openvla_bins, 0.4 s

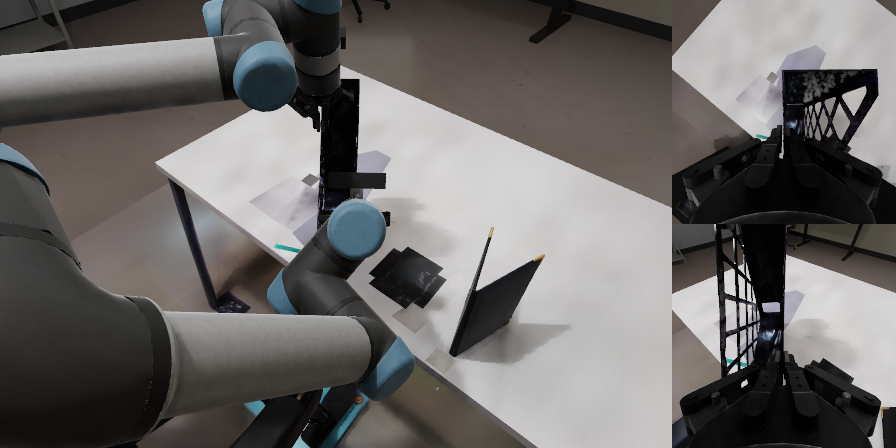R 35 -16 875, 3 -8 100, 100 3 -2, 4. L -29 -197 885, 0 46 89, 100 3 -2, 4. Camera 815, 0 -69 -73

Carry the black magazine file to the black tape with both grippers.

132 128 122 127 132 132 0 135 127 124 128 131 131 1
